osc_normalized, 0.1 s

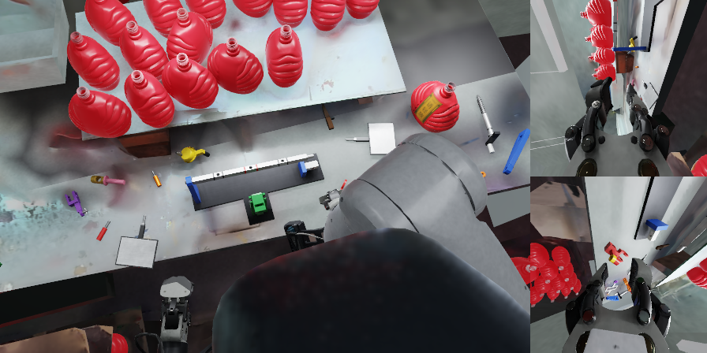R 357 -180 105, 43 -12 -90, 90 11 42, 39. L 273 185 151, 95 -26 -17, -17 2 -99, 23. Camera 163 35 1042, 31 -8 -95, -26 -97 0

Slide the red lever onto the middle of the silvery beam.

[-0.006, -0.008, -0.004, -0.073, 0.029, 0.071, 0.34, 0.000, 0.000, 0.000, 0.000, 0.000, 0.000, 0.60]
